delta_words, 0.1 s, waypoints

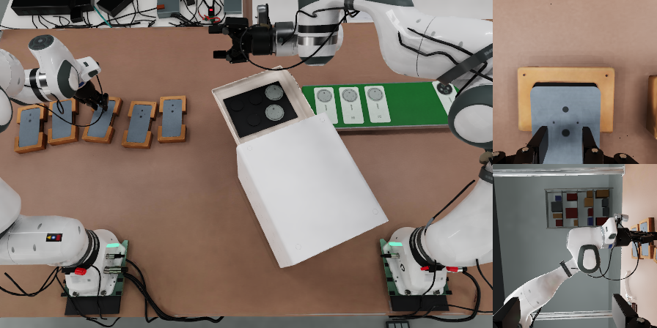R -111 645 600, -100 0 -2, 0 100 0, 89. L -590 989 610, 0 100 1, 99 1 -11, 36. Camera 1047, -2 94 35, 100 2 0

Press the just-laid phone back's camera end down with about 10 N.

R right 0 tipaway 0 open 1 L right 1 down 10 away 17 tipnear 1 tipright 1 close 19
